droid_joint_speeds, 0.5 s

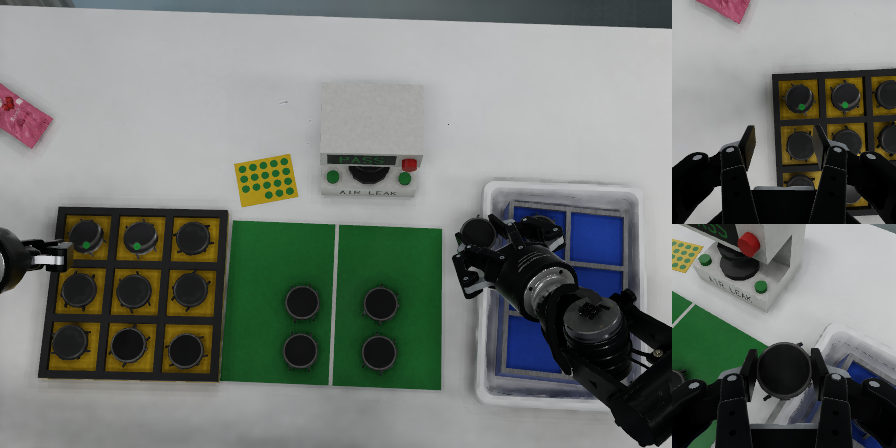R joints 50 -32 5 77 77 -10 12, 452 -160 99, 60 37 -71, 53 -85 1, 46. L joints -51 59 -16 -80 -105 39 -22, 390 383 126, 37 0 -93, 0 -100 0, 57. Camera 155 0 1101, 28 2 -96, 7 -100 0

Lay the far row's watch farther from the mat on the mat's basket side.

[-0.11, 0.68, 0.05, -0.41, -0.15, -0.04, 0.22, 0.69, 0.00, 0.00, 0.00, 0.00, 0.00, 0.00, 0.00, 0.35]
